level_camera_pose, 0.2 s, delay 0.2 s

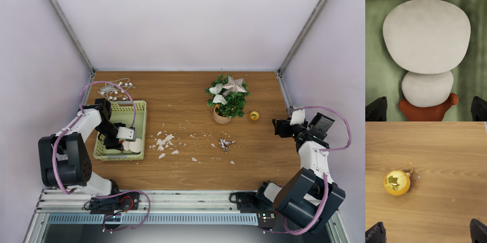R 435 713 421, -8 59 81, 100 1 9, 64. L -275 798 358, 24 97 -2, -1 -2 -100, 65. Camera 849, 0 86 51, 100 0 0
R609678355492559581600501509064 L431699340524597498499498400065

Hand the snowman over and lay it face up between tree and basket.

L433705340525597499499499400064
